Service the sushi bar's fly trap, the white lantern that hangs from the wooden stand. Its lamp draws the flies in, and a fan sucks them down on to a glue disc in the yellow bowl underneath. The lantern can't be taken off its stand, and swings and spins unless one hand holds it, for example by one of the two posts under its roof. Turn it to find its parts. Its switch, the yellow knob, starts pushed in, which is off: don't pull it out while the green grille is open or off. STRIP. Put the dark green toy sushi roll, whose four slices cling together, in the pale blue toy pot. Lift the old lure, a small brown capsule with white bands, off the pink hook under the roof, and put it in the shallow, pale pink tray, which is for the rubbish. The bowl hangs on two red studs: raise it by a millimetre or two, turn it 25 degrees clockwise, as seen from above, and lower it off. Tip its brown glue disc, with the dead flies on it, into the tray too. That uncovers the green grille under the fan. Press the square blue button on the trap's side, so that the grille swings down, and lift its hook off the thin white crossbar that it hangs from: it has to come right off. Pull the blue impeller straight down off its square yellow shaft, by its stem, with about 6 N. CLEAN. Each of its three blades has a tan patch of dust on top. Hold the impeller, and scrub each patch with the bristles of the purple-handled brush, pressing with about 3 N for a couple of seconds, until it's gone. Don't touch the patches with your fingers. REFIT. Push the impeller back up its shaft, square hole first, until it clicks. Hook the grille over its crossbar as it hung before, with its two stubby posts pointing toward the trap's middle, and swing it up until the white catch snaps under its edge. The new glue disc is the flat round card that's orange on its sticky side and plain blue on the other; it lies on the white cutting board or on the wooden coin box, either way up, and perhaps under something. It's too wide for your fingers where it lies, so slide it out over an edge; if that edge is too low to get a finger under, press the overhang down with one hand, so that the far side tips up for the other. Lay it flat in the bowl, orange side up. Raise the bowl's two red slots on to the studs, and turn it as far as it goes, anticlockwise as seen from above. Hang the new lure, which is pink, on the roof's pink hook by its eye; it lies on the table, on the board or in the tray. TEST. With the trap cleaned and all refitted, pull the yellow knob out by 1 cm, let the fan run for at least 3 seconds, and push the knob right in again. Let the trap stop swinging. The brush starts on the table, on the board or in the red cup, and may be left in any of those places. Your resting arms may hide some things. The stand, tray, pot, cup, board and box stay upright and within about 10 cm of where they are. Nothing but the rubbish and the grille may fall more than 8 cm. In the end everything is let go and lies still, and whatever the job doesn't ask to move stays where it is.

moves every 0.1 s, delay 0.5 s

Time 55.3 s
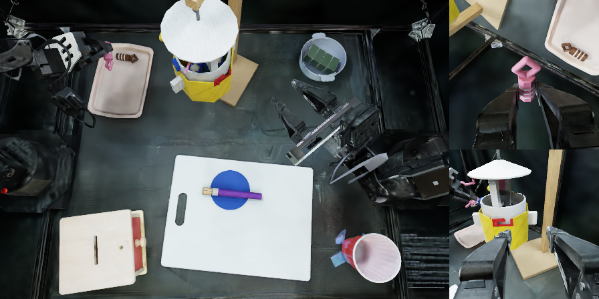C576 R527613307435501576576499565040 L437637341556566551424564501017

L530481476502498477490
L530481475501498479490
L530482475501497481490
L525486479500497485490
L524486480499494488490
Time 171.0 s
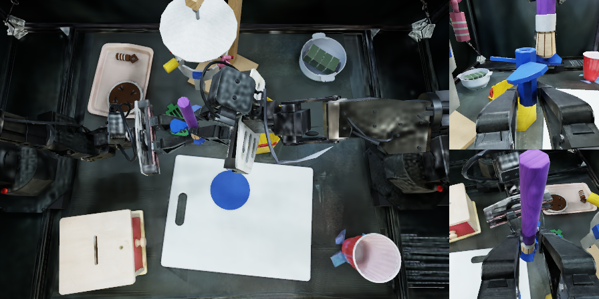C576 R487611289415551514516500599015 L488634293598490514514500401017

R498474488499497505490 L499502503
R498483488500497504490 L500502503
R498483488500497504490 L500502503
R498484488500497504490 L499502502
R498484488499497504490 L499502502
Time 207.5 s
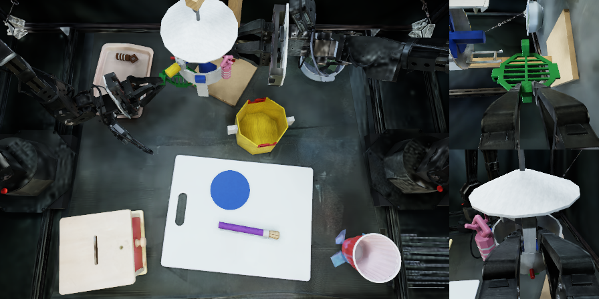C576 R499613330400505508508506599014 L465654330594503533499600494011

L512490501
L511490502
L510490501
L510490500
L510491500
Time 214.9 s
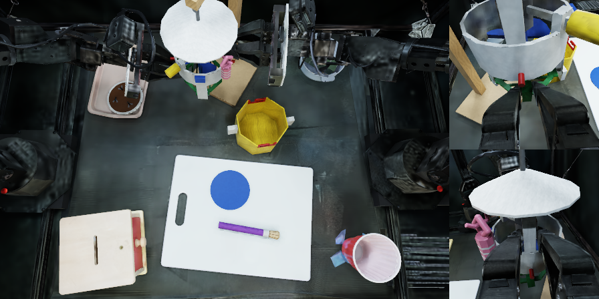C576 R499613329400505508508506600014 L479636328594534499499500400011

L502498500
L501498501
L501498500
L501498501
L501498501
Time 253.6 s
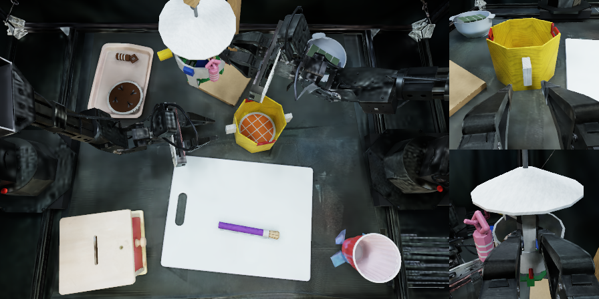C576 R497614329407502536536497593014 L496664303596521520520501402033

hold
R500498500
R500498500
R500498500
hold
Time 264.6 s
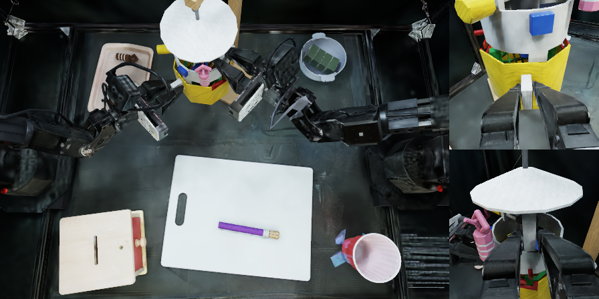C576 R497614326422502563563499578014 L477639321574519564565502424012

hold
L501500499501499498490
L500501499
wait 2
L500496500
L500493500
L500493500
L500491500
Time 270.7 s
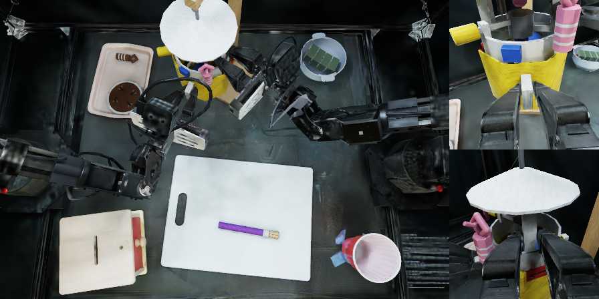C576 R497614326423502563563499577014 L484632316536516592593501464012

R501500498 L498500501
R501500498 L495499493
R501500498 L493497486
R501500498 L487494474501501499500
R501499498 L481493468502503499500
R501500498 L476494472506509498500
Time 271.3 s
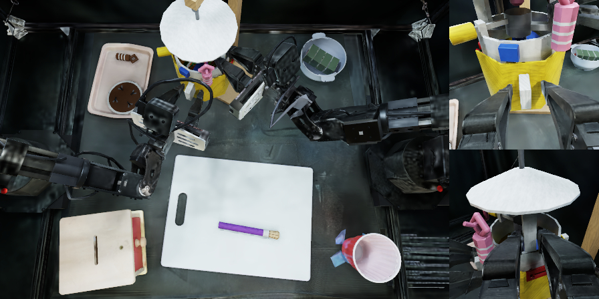C576 R497614326423502563563500577014 L485633316537517591593501462033

L472496480509513497500
L475497490510514497500
L479497494509515497500
L483497498508516496500
L484496501508518495500
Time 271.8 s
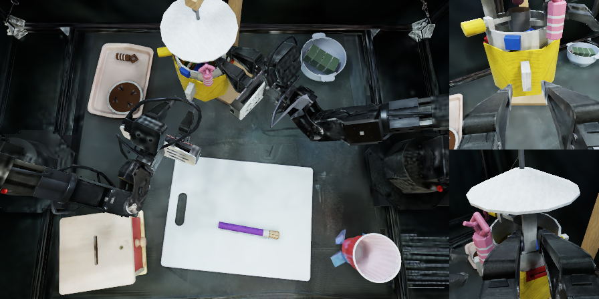C576 R497614326423502563563500577014 L480631307540515591591501459033

L488496503506516496500
L490496506505513497500
L492497508503511497500
L493498508503510497500
L493498510502510497500
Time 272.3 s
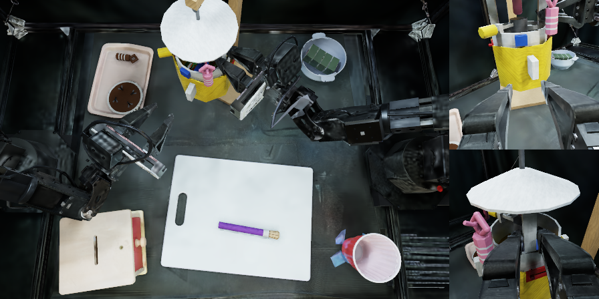C576 R498614326422501563563500578014 L471630302561501580580501439033

L493498512501511496500
L493497513500511496500
L493498513500510497500
L492496516498512496500
L490495519497514495500
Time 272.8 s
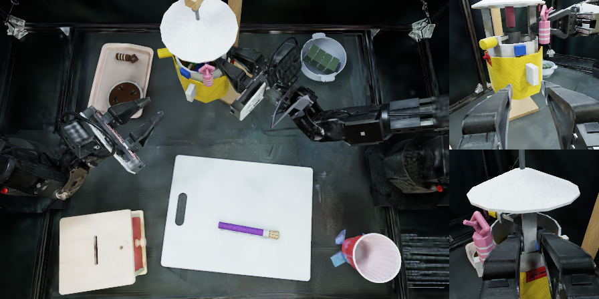C576 R497614326422501563563500578014 L467627304576491565565499424033

L489493523498513497500
L489494522499512500500
L490494521501512503500
L490495521503512506500
L492492522506511510500
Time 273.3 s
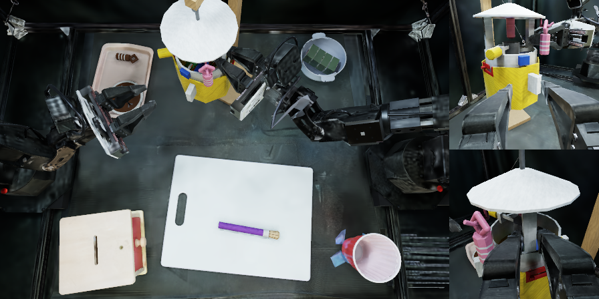C576 R497614326422501563563500578014 L465624309586485549548492413033

L494492521508510512500
L496494517508508511500
L503496514506505507500
L508496511504502503500
L511497510
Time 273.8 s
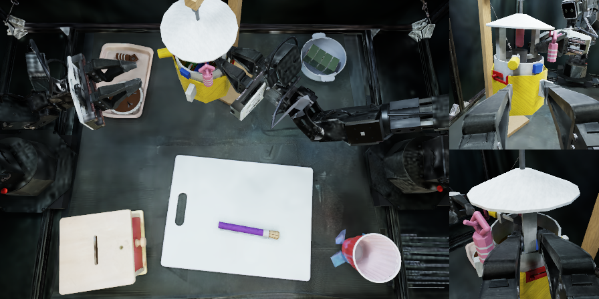C576 R497614326422501563563500578014 L459620318594486531530491405033

L510498509500500501500
L510497509
L510497509501500501500
L511497509
L508498507
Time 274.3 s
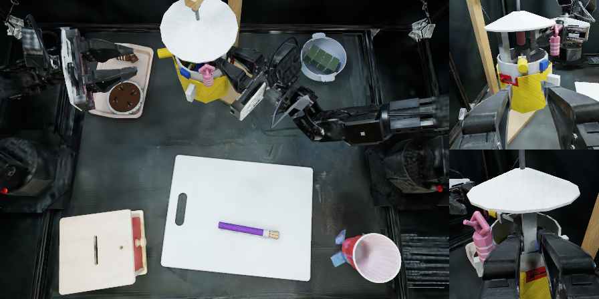C576 R497614326422501563563500578014 L459618323598496521521502402033

L505498507
L503498507
L503498506
L503498506
L503498506
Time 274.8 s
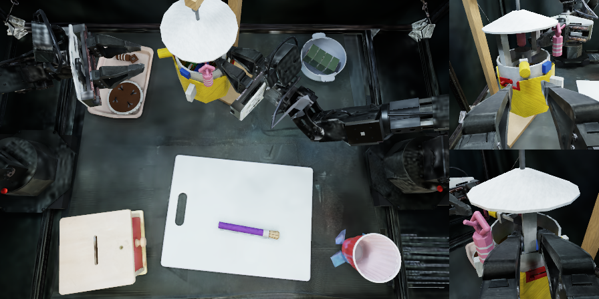C576 R497614326422501563563500578014 L462618324598498519520504402033

L502498504
L501498502
hold
hold
hold
hold
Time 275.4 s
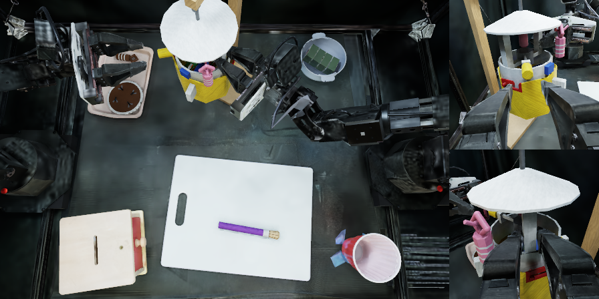C576 R497614326422501563563500578014 L463618326598498520520504402033

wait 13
L509501501
L516500502498500499500
L519501501
L512500502
L510500502
L509501503499499500500
L510500502
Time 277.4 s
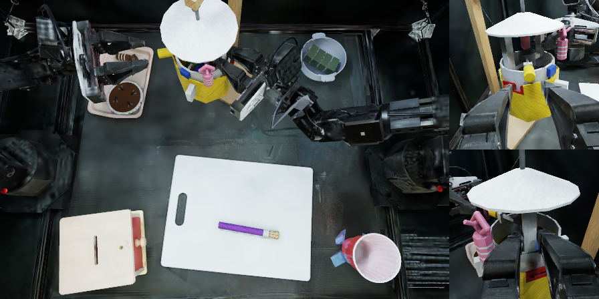C576 R497614326422501563563500578014 L465617326598497520521503402033

L509500502
L509500502
L508500502500499499500
L508500501
L505500501
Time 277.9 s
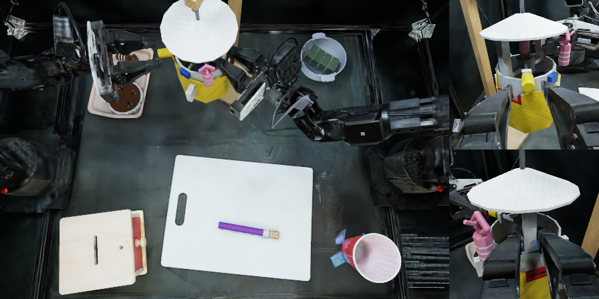C576 R497614326422501563563500578014 L470617327598497520520501402033

L502499501
hold
hold
L500500501500500500466
L500500501500500500466
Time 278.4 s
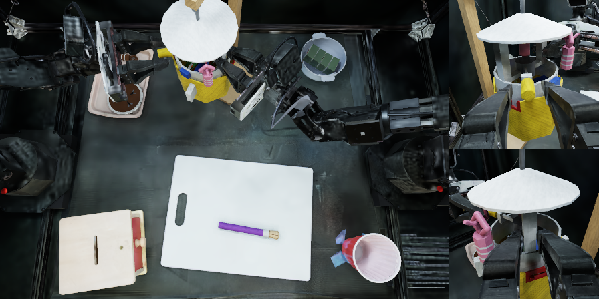C576 R497614326422501563563500578014 L474617327598496521521500402033

L500500501500500500480
L500500501500500500485
L500499501500500500485
L500499500500500500485
hold
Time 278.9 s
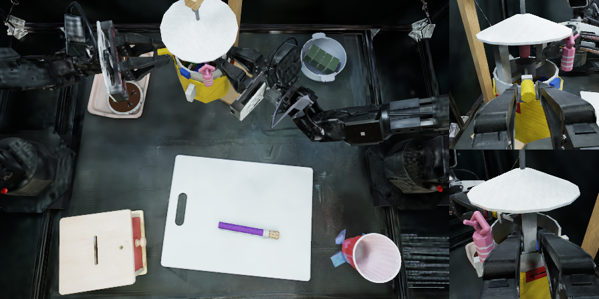C576 R497614326422501563563500578014 L474617327598496521521500402018

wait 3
L497500500
L494501499
L491500499
L489501498
L488501498
L487501498
L490501498
L493501499
L494501499
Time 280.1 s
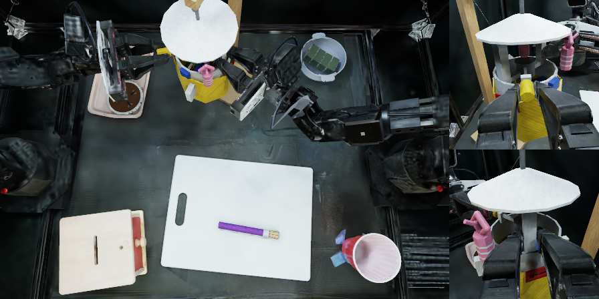C576 R497614326422501563563499578014 L474617327598496520520500402015

L494501499
L494501499
L494501499
L494501499
L494501499
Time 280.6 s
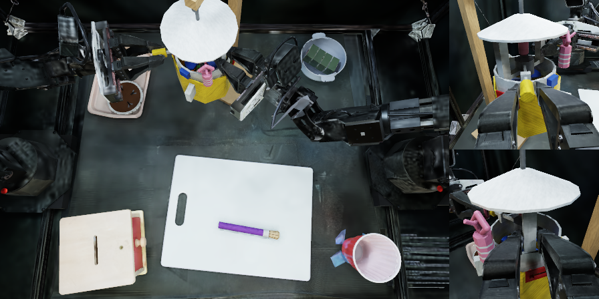C576 R497614326422501563563500578014 L472617326598496520520500402015

L494501499
L494501499
L494501499
L494502499
L494502499
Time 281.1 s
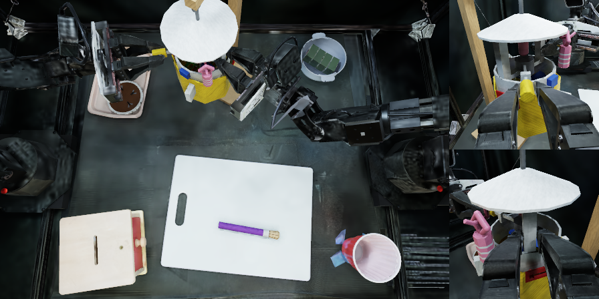C576 R497614326422501563563500578014 L472617326598496520520500402015

L494501500
L494501499
L494501500
L494501500
L494501500
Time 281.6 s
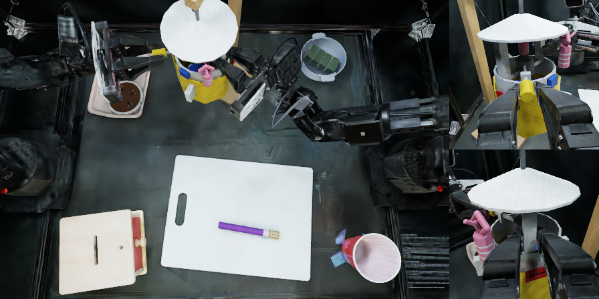C576 R497614326422501563563500578014 L472617326598496520520500402015

L494501500
L494501500
L494501500
L494501500
L494501500
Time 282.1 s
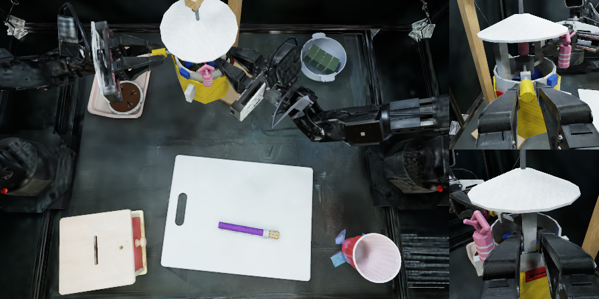C576 R497614326422501563563500578014 L472617326598496520520500402015

L494501500
L494501500
L494501500
L494501500
L494501500
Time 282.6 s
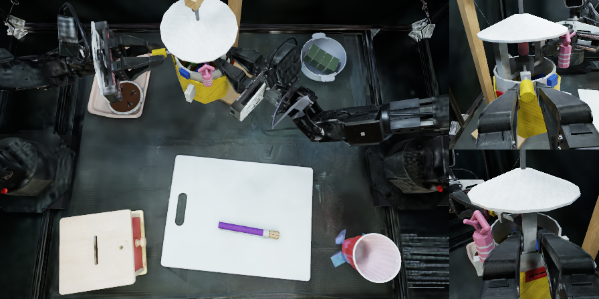C576 R497614326422501563563500578014 L472617326598496520520500402015

L494501500
L494501500
L494501500
L494501500
L494501500
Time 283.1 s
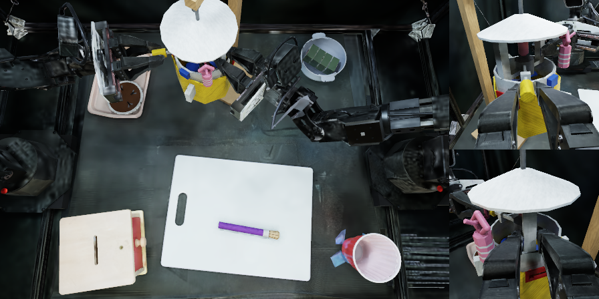C576 R497614326422501563563500578014 L472617326598496520520500402015

L494501500
L494501500
R501500502 L495502500
R501499502 L495502501
R501500502 L495501502
R501500502 L496501501
R501500502 L496501501
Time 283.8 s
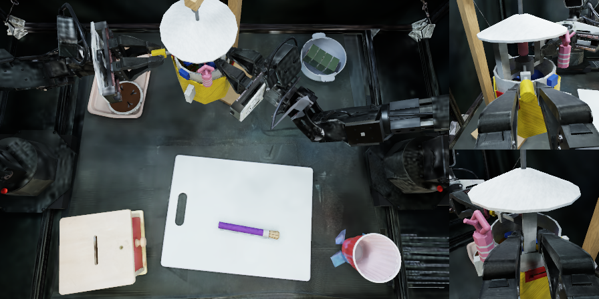C576 R497614325422501562562500578014 L471617326598496520520501402015

R501500502 L495502501
R501500502 L495502501
R501500502 L495501502
R501500502 L495501502
R501500502 L496501501
